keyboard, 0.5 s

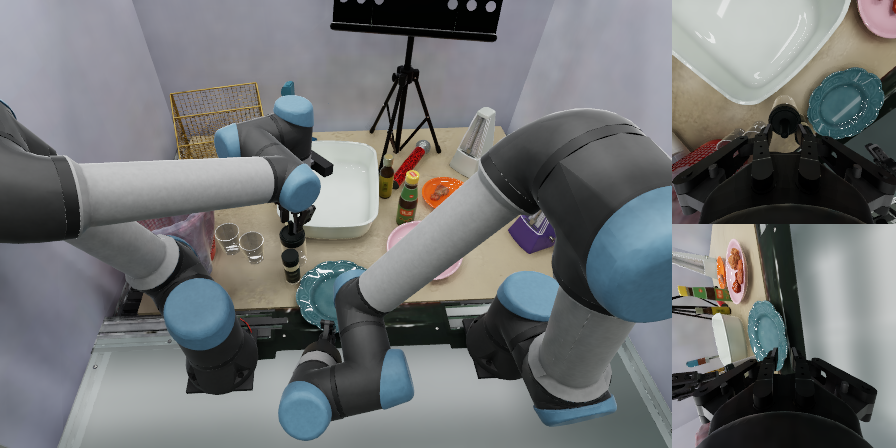R -20 803 393, 11 68 72, -10 73 -68, 22. L -112 719 652, -10 99 -10, 69 0 -72, 39. Camera 867, -1 75 67, 100 1 0

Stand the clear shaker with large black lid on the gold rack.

R> x1 L> f3 s1 x18
